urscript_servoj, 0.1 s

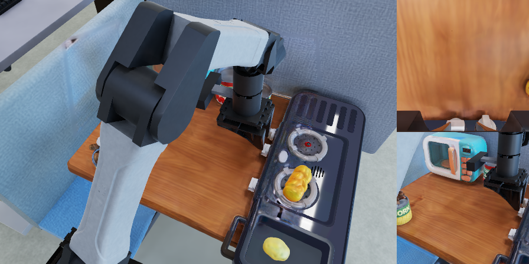R joints -13 125 96 -60 5 -103, 406 -149 35, 0 -8 -100, 100 0 0, 37. Camera -17 -184 577, 56 26 -79, 42 -91 0
servoj([-0.2217, 2.1799, 1.6716, -1.0415, 0.0793, -1.7968])
rq_move(128)

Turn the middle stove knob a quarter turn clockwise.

servoj([-0.2264, 2.1062, 1.6682, -1.1073, 0.0781, -1.8049])
rq_move(124)
